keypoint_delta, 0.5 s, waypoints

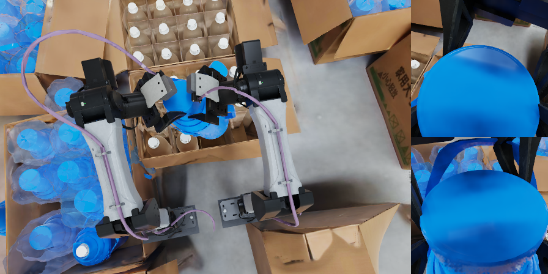R -34 593 239, -84 53 6, -1 -12 99, 90. L -82 579 233, 76 55 34, 42 -2 -91, 85. Camera 1397, 0 97 22, 100 0 0

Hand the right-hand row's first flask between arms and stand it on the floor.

R499502499499501503500498503 L500500500483501537517499463
